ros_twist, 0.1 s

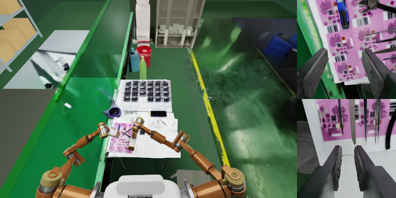R 377 92 89, 3 15 -99, 98 -18 1, 12. L 444 259 109, 18 -6 -98, -31 -95 0, 34. Camera -77 -18 1234, 63 -2 -78, -3 -100 1

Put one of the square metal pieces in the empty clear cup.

right_twist: {linear: {x: 0.015, y: -0.279, z: 0.014}, angular: {x: 0.06, y: -0.02, z: -0.40}}
right_gripper: {position: 0.011}
left_twist: {linear: {x: -0.045, y: -0.275, z: -0.039}, angular: {x: 0.02, y: 0.11, z: -0.13}}
left_gripper: {position: 0.034}
